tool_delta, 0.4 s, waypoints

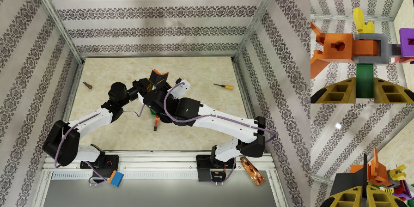R 24 589 421, -4 29 96, 62 76 -20, 5. L -40 686 498, 80 4 60, -1 100 -5, 19. Camera 966, -2 87 49, 100 2 0

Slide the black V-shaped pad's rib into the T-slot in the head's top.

R493504507499503497495 L500500500500500500481
